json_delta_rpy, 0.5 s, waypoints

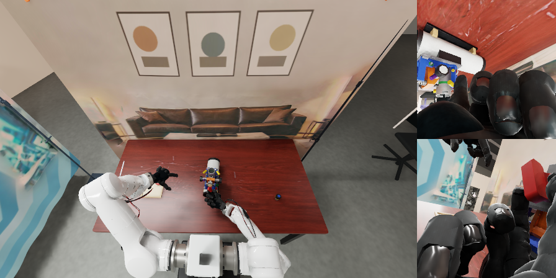R 393 -10 185, 47 27 84, -14 -92 37, 19, tips -49 -141 167, -23 -164 159, -30 -151 102, -14 -149 95, -2 -130 70. L 411 255 246, -14 -40 -91, 94 -34 0, 74, tips -58 112 204, -35 197 198, -1 133 118, 2 131 100, 14 126 83. Camera -71 -30 1282, 63 4 -77, 4 -100 -2

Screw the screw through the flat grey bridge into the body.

{"right": {"position": {"x": -34.3, "y": -21.8, "z": -20.7}, "rotation": {"roll": -6.5, "pitch": -7.6, "yaw": 2.1}, "grip": 0.22, "thumb": {"thumb_x": 0.6, "thumb_y": -0.5, "thumb_z": -0.1}, "index": {"index_x": 0.4, "index_y": 0.7, "index_z": -0.4}, "little": {"little_x": -0.1, "little_y": 0.0, "little_z": -0.3}}, "left": {"position": {"x": -0.2, "y": -0.3, "z": -0.2}, "rotation": {"roll": 0.0, "pitch": -0.1, "yaw": -0.1}, "grip": 0.81, "thumb": {"thumb_x": 0.5, "thumb_y": 0.2, "thumb_z": 0.0}, "index": {"index_x": 0.8, "index_y": -0.9, "index_z": 0.0}, "ring": {"ring_x": -0.1, "ring_y": 0.0, "ring_z": -0.2}, "little": {"little_x": 0.1, "little_y": -0.1, "little_z": 0.2}}}
